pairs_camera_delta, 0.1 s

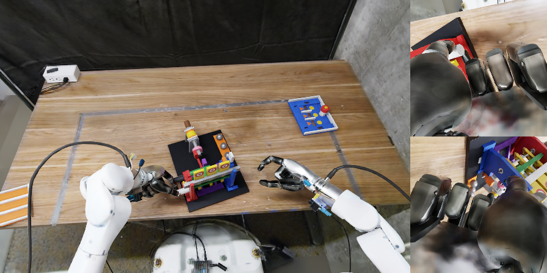R 179 124 823, -91 26 34, -5 73 -68, 36, tips -20 -142 240, -19 -188 241, 3 -143 142, 23 -147 143, 40 -148 124. L -86 183 841, 64 68 36, -32 -20 93, 14, tips -40 155 229, -41 178 229, -19 151 138, 1 153 133, 18 163 120. Camera 875, 0 -55 -83

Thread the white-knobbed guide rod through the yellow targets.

R: position x=+0 y=+0 z=+0 grip=+1 thumb thumb_x=+0 thumb_y=-1 thumb_z=+0 index index_x=+0 index_y=+1 index_z=+0 middle middle_x=+0 middle_y=+0 middle_z=+0 ring ring_x=+0 ring_y=+0 ring_z=+0 | L: position x=+1 y=+0 z=+1 rotation rx=+0.3 ry=-0.1 rz=+0.1 grip=+8 thumb thumb_x=-2 thumb_y=-3 thumb_z=+1 index index_x=+0 index_y=+1 index_z=+0 middle middle_x=+0 middle_y=+0 middle_z=+0
